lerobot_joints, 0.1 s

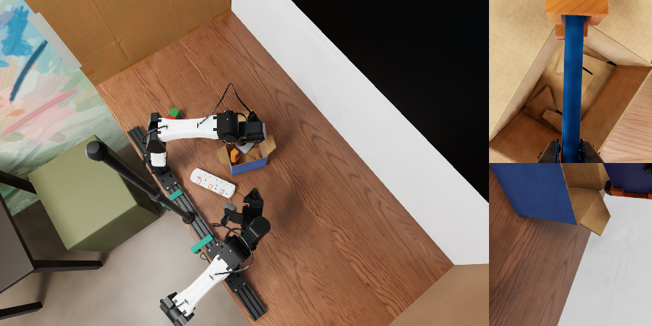R joints 8 38 41 -38 -33 -111, 218 -129 249, 61 62 -49, 34 36 87, 94. L joints -34 102 106 -79 -13 -43, 332 73 244, 33 6 -94, 18 -98 0, 7. Camera 56 -272 1349, 19 24 -95, 81 -59 1
{"right_j1.pos": 7.9, "right_j2.pos": 38.4, "right_j3.pos": 41.4, "right_j4.pos": -37.7, "right_j5.pos": -32.7, "right_j6.pos": -110.7, "right_grip.pos": 99, "left_j1.pos": -34.2, "left_j2.pos": 101.7, "left_j3.pos": 105.8, "left_j4.pos": -79.4, "left_j5.pos": -13.1, "left_j6.pos": -42.6, "left_grip.pos": 8}

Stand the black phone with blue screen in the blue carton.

{"right_j1.pos": 7.9, "right_j2.pos": 38.4, "right_j3.pos": 41.4, "right_j4.pos": -37.7, "right_j5.pos": -32.7, "right_j6.pos": -110.7, "right_grip.pos": 100, "left_j1.pos": -33.6, "left_j2.pos": 101.2, "left_j3.pos": 103.0, "left_j4.pos": -77.2, "left_j5.pos": -11.6, "left_j6.pos": -42.4, "left_grip.pos": 0}
